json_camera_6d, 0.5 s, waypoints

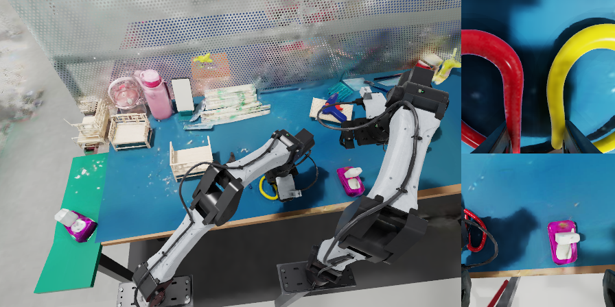R 344 -39 720, -3 19 98, 99 -10 5, 96. L 158 89 942, 0 44 90, -96 24 -12, 38. Camera 847, -2 -56 -83
{"right": {"position": [0.344, -0.039, 0.720], "rotation": [-0.108, -0.977, 0.185, 0.994, -0.101, 0.047], "gripper": 0.096}, "left": {"position": [0.158, 0.089, 0.942], "rotation": [0.270, 0.864, -0.425, -0.963, 0.243, -0.118], "gripper": 0.038}}

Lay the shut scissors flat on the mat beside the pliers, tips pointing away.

{"right": {"position": [0.344, -0.039, 0.720], "rotation": [-0.109, -0.977, 0.184, 0.994, -0.101, 0.049], "gripper": 0.097}, "left": {"position": [0.159, 0.088, 0.940], "rotation": [0.269, 0.864, -0.425, -0.963, 0.239, -0.123], "gripper": 0.054}}
